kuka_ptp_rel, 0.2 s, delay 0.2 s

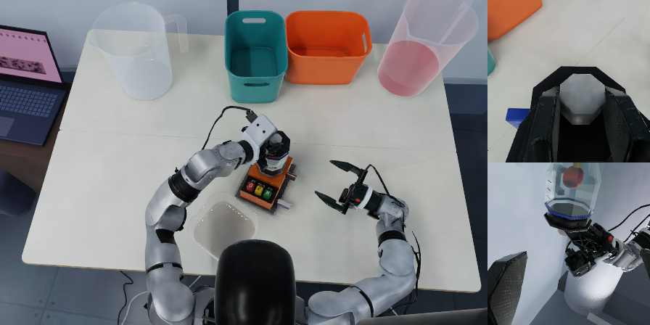R joints -52 -66 76 41 -75 46 -79, 324 -174 162, 41 91 9, -89 42 -17, 80. L joints -84 29 -28 10 -68 67 4, 388 -44 220, 55 -66 -50, -77 -64 1, 27. Camera -16 21 990, 41 1 -91, 5 -100 1

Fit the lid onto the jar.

R: GRIP(81.3)
L: PTP_REL {A1 0.99, A2 -0.15, A3 -0.54, A4 -0.39, A5 0.48, A6 -0.82, A7 -0.06}
L: GRIP(10.4)
